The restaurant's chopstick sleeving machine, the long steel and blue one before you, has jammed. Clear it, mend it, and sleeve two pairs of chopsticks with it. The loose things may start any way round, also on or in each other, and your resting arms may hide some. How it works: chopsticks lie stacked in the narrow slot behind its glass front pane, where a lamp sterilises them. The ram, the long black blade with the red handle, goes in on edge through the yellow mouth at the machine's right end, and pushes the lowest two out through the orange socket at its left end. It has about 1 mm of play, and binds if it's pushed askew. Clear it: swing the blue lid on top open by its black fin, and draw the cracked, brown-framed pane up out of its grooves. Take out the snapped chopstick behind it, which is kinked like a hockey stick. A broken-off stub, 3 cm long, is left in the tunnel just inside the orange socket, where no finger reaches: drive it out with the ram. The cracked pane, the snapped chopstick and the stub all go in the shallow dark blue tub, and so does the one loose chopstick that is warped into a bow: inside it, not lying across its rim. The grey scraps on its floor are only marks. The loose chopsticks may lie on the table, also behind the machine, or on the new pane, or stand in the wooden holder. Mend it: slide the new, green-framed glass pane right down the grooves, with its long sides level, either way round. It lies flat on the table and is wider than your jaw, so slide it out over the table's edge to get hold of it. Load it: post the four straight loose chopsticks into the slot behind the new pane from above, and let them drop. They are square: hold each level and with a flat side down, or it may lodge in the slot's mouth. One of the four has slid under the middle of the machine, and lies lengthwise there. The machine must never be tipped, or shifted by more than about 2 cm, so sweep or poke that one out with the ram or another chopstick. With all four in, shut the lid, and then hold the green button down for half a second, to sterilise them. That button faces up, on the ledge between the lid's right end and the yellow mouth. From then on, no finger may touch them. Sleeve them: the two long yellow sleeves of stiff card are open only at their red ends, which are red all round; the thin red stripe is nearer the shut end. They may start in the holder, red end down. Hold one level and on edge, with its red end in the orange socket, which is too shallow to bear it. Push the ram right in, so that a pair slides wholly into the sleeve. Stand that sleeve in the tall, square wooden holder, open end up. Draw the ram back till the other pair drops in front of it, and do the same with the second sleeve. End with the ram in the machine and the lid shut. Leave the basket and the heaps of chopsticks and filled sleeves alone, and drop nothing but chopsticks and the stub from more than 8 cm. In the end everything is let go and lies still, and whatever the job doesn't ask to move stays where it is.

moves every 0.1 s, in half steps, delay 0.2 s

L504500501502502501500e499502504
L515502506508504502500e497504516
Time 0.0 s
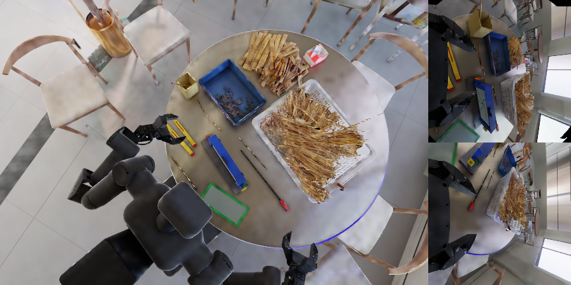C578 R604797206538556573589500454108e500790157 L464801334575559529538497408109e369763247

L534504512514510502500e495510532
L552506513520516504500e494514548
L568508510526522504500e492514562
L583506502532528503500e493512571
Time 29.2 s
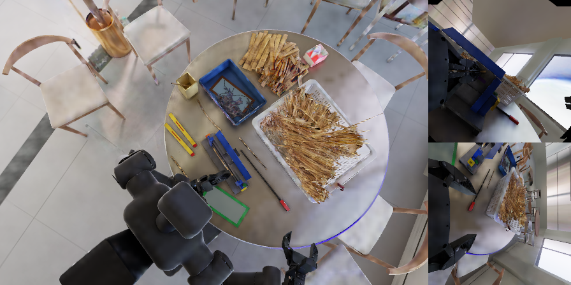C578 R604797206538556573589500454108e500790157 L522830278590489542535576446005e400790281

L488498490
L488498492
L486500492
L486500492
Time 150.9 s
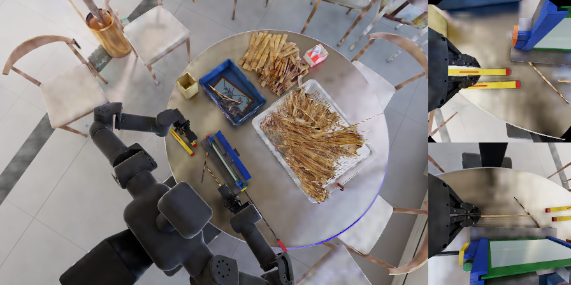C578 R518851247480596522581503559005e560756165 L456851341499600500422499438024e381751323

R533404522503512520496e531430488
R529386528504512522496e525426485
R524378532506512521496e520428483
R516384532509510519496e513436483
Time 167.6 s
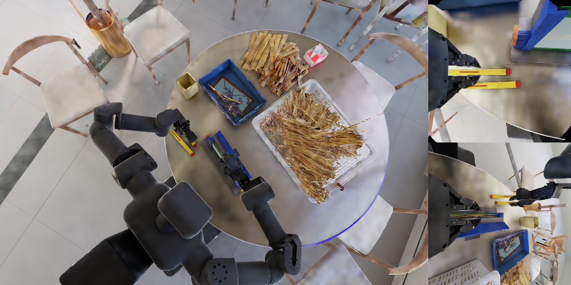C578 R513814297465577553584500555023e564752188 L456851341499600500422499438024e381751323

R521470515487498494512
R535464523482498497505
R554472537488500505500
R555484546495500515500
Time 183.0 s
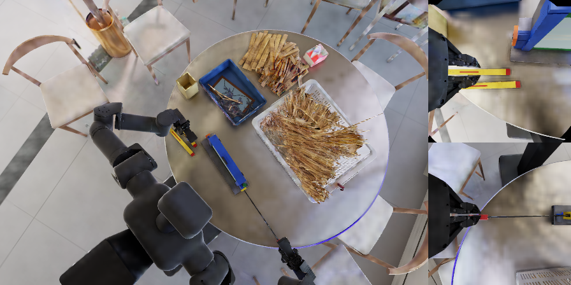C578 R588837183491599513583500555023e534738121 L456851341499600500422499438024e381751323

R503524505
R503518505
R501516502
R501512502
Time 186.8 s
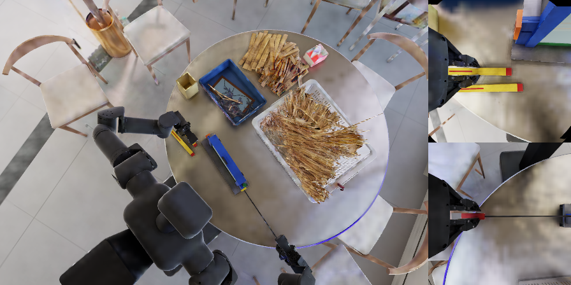C578 R589846184491599512583500556020e540737124 L456857341500600500423500437022e382756321

L498466499
L497484497
L498496499
L496502499
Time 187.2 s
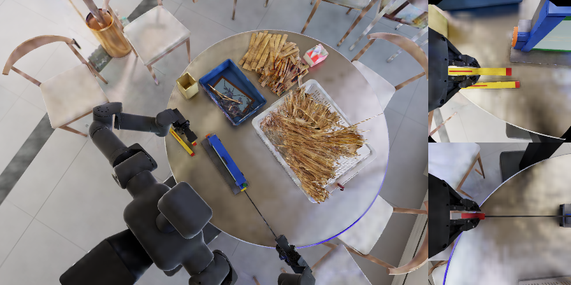C578 R589846184491599512583500556020e540737124 L456849341500600500422500437022e381751323

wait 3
L501502498501500498490e498498499
L505508497504498493490e493500494
L512514495506496485490e486502485
L517518492510494480490e480504477
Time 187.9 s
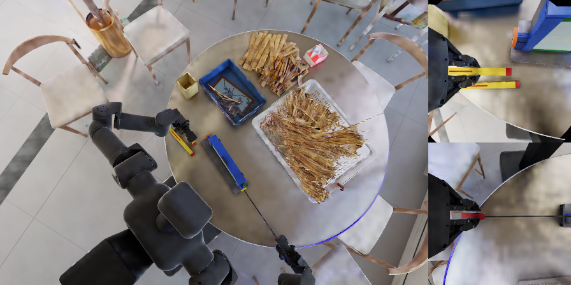C578 R589846184491599512583500556020e540737124 L457850341502600502423503437022e380750322

L515518490514492475490e474504474
L512514493516492474490e470500468
L504510495516490474490e468496468
L498500501518488474490e467492465
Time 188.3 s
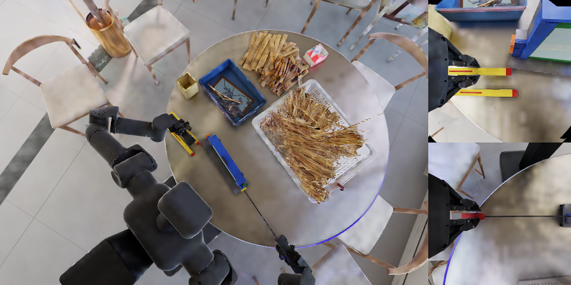C578 R589846184491599512583500556020e540737124 L461853341520597513428524435022e375750318

L489494503519486479490e468490468
L486490506518488480490e471488471
L486486506515490484490e474486474
L484488504512492489490e481488480
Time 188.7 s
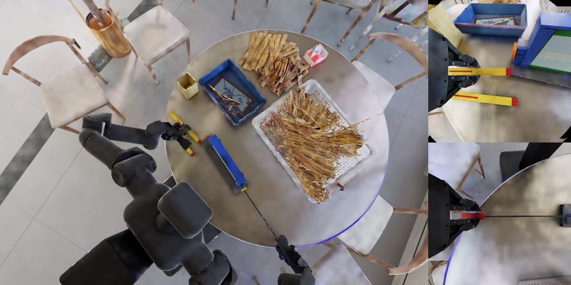C578 R589846184491599512583500556020e540737124 L461851344536588530440546434021e370749312

L489492501506494493490e489492488
L494496498e493496494
L498498499
hold
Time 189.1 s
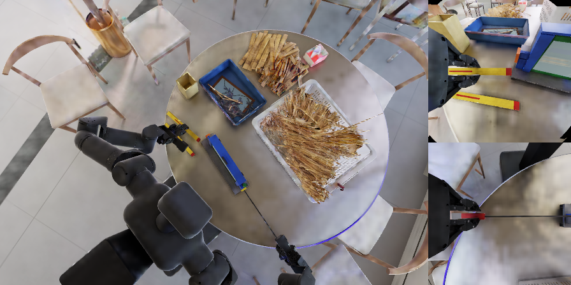C578 R589846184491599512583500556020e540737124 L459849344539585536446553435022e367747309

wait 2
L503500505502500499490e499502498
L506502516508500494490e501506498
L512506531514502489490e503510497
L515510542519502487490e506518495
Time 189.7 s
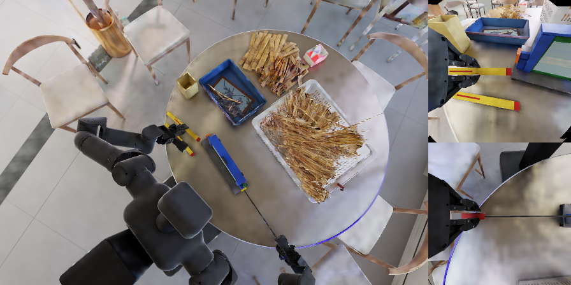C578 R589846184491599512583500556020e540737124 L459849346541583539447556436021e367748308

L518510551524502484490e508524494
L519510554527502481490e512528495
L522508552528504477490e514530496
L524504547528506475490e516532494
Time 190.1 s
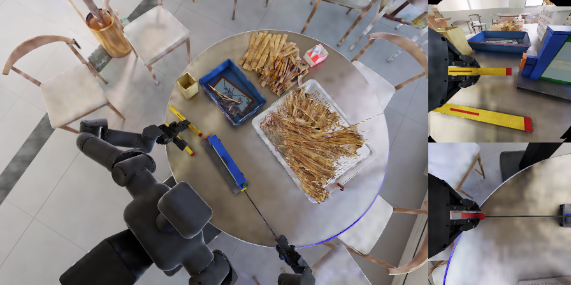C578 R589846184491599512583500556020e540737124 L463850356551569551454572448021e368752307

L523500540531508474490e518534495
L522498530531508474490e522536496
L521494519529510473490e524536497
L523490507527512473490e525534499
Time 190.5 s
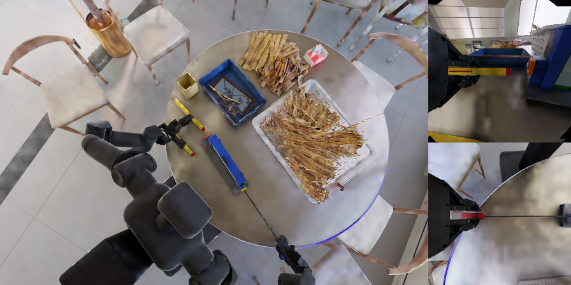C578 R589846184491599512583500556020e540737124 L468849364566545561468589469021e372758306

L519488499524512474490e527532502
L517486492522512475490e527530502
L512484489518512476490e525526501
L510486488515510477490e522522502
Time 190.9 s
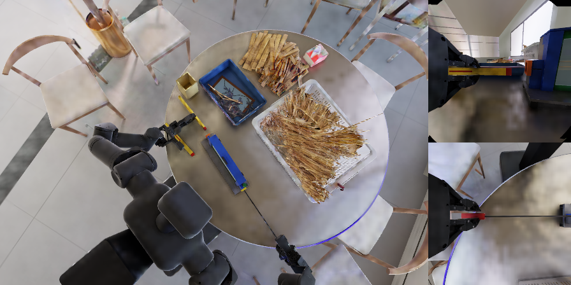C578 R589846184491599512583500556020e540737124 L472846363578518560486598489021e376764306

L507488490513508483490e520520502
L507490490510508488490e516514503
L504494495504504493490e510506503
Le504504501
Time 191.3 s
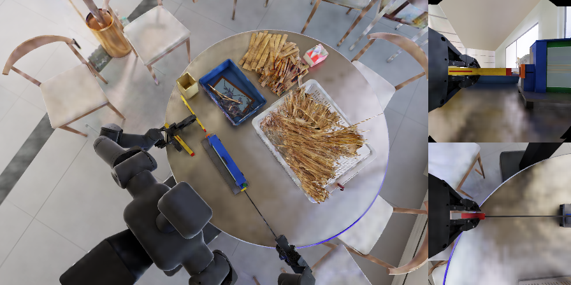C578 R589846184491599512583500556020e540737124 L473843361583502556499600499021e380768306

hold
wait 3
L507500492
L511500484
L508500486
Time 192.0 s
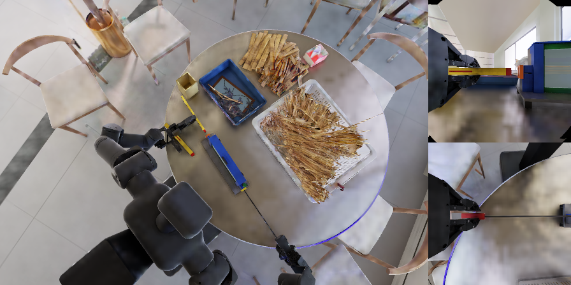C578 R589846184491599512583500556020e540737124 L473843360583501555500600499021e381769306

L506502487
L505504485
L505504485
L504502487
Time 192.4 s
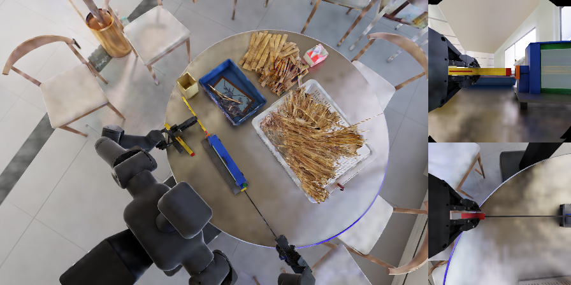C578 R589846184491599512583500556020e540737124 L475842358583500555500600500022e381770305

L503502488
L503504488
L503504488
L503502488
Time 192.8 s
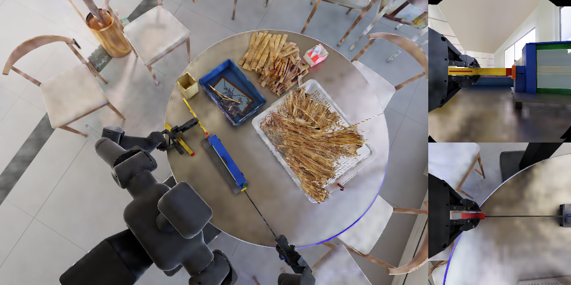C578 R589846184491599512583500556020e540737124 L476842356583500555500600500022e381770304

L503502490
L505502491
L505502491
L503502490
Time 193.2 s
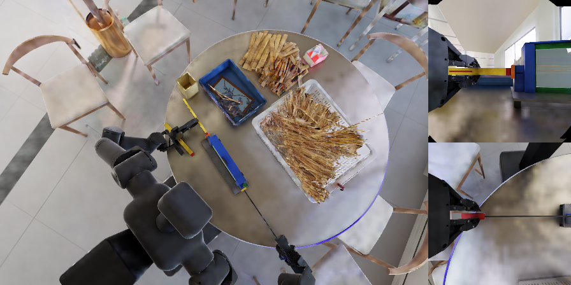C578 R589846184491599512583500556020e540737124 L476843356583500556500600500022e381770304

L503500490
L501502496
hold
hold
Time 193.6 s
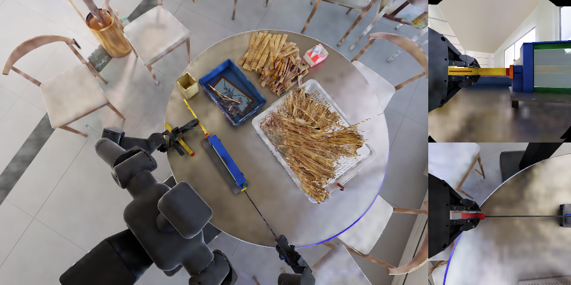C578 R589846184491599512583500556020e539737124 L477843355583501555500600499021e381770304

R494492498498502499505
R488482497495504496500
R483488509
R479496523
R478500531
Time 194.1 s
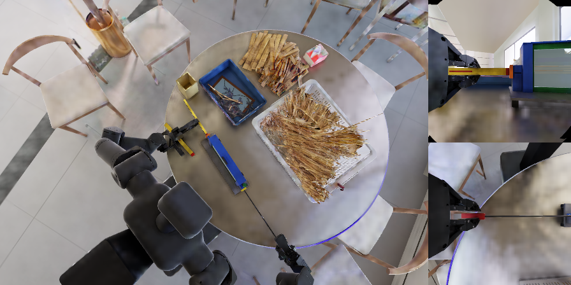C578 R587844184493599510584500555020e538737123 L477843355583501555500600499021e381770304

R479500535
R475498541
R472498546
R471498550
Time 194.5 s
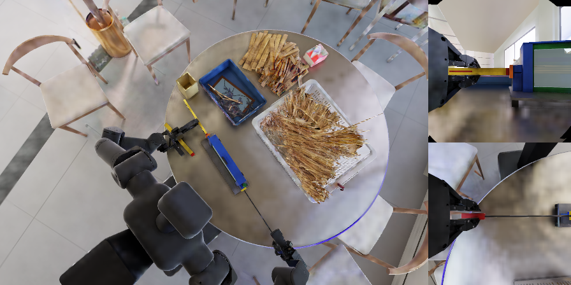C578 R582844190493599510584500554020e540737124 L477843355583501555500600499021e381770304

R471498550
R468498551
R467496555
R465498561
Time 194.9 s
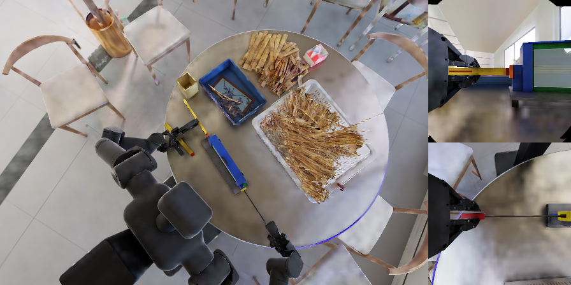C578 R576845199493599509584500555020e543739127 L477843355583501555500600499021e381770304

R464498564
R462498564
R462496564
R463498562
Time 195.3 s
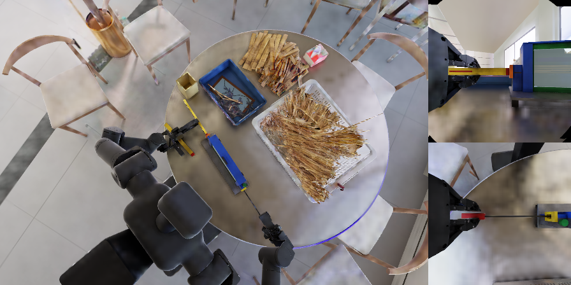C578 R570844210494599509584500555020e543748131 L477843355583501555500600499022e381770304

R463498562502500501500
R463498562
R462498564
R463498562
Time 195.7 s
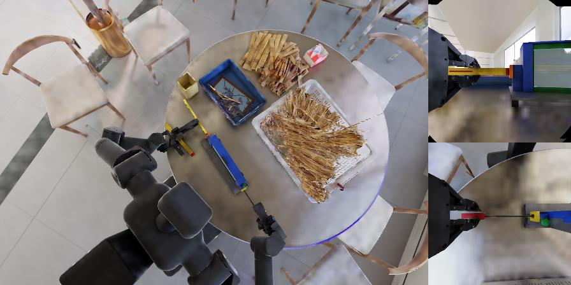C578 R562844221494599509584500554020e542758138 L477843355583501555500600499022e381770304

R463498562
R467498555
R471498548
R481498534
